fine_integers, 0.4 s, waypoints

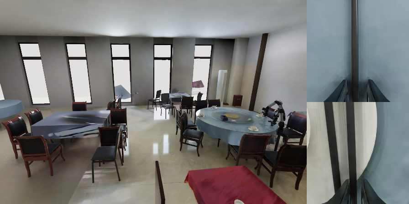R 344 -493 -44, 10 -8 -99, -59 -80 1, 15. L 152 59 -64, 23 20 -95, 51 -86 -6, 23. Camera 17 3953 1235, 67 -69 -25, -72 -70 0
34434,-49269,-4414,29325,-9660,1898,1457,15197,5863,-6365,-28796,-7731,-4118,2319

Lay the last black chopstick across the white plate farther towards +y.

32588,-49128,6548,29310,-9703,2125,5452,15231,6055,-6590,-28767,-7698,-4191,0
